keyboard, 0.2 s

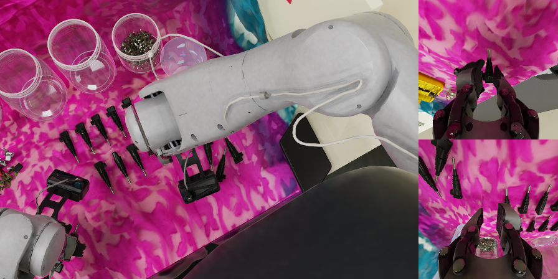R -70 995 185, 0 100 1, -92 0 -39, 22. L -264 998 1, 0 100 -1, 95 0 -30, 13. Camera 1050, 0 98 20, 100 0 0

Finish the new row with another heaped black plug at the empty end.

R> d23 r4 w1 e3 z6 L> d1 r6 w6 e6 x13
